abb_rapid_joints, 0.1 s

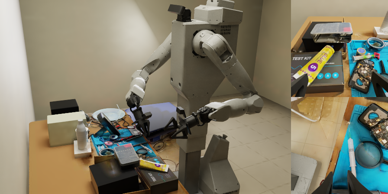R joints -41 -17 73 89 -7 -35 52, 421 224 81, -19 61 -77, 96 26 -3, 21. L joints -38 12 33 -126 22 25 20, 386 463 198, 95 -1 -33, 0 -100 1, 89. Camera 966 1697 884, -32 -88 -34, -94 34 0
T_ROB_R: MoveAbsJ [-41.2,-16.7,73.4,88.8,-7.2,-35.4,51.9], vmax, fine, tool0;
T_ROB_R: g_MoveTo 20.7;
T_ROB_L: MoveAbsJ [-37.6,12.2,33.3,-125.9,22.3,24.7,20.1], vmax, fine, tool0;
T_ROB_L: g_MoveTo 89.4;

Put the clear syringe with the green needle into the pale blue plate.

T_ROB_R: MoveAbsJ [-43.1,-13.4,75.1,85.3,-6.0,-35.5,52.7], vmax, fine, tool0;
T_ROB_R: g_MoveTo 22.3;
